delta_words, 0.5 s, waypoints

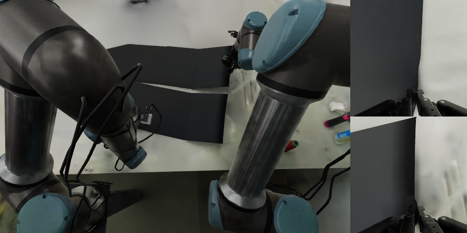R 290 853 538, 0 100 -1, 98 0 -18, 9. L -170 922 265, -1 100 0, -18 0 -98, 11. Camera 948, 2 95 32, 100 -2 0

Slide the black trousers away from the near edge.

R right 10 down 32 near 2 tipaway 0 close 9 L right 0 tipaway 0 close 11
